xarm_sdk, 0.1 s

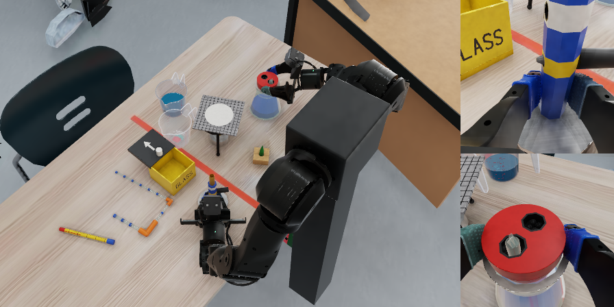R 342 -297 123, 85 40 -34, 43 -90 0, 62. L 255 57 35, 63 -75 -20, -77 -64 0, 22. Camera -186 544 1206, 35 -44 -83, -78 -63 1
right.set_servo_cartesian([342.1, -296.8, 122.8, -179.6, -70.3, 24.9])
right.set_gripper_position(569)
left.set_servo_cartesian([255.4, 56.8, 34.6, 179.4, -78.6, -49.5])
left.set_gripper_position(204)

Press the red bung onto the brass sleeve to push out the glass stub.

right.set_servo_cartesian([342.1, -296.7, 122.9, -179.7, -70.2, 25.1])
right.set_gripper_position(197)
left.set_servo_cartesian([247.7, 57.9, 24.0, 177.4, -76.1, -48.1])
left.set_gripper_position(0)
